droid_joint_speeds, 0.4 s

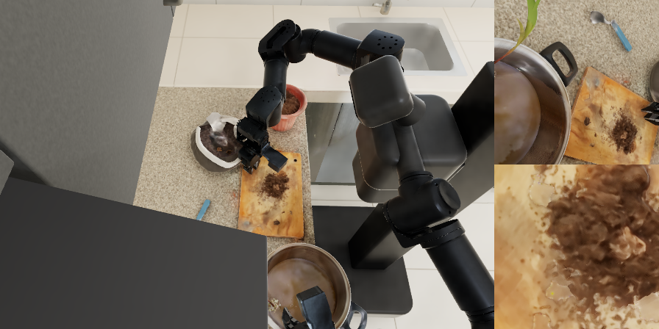R joints -78 -38 98 -118 11 31 78, 382 -73 25, 1 1 -100, 64 77 1, 20. L joints 61 62 82 -124 33 34 -92, 273 432 245, 22 -60 -77, -94 -35 1, 41. Camera 383 551 1054, 1 -53 -85, -100 -2 0

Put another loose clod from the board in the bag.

[-0.05, -0.02, -0.04, -0.05, -0.05, 0.03, 0.07, 1.00, 0.00, 0.00, 0.00, 0.00, 0.00, 0.00, 0.00, 0.62]
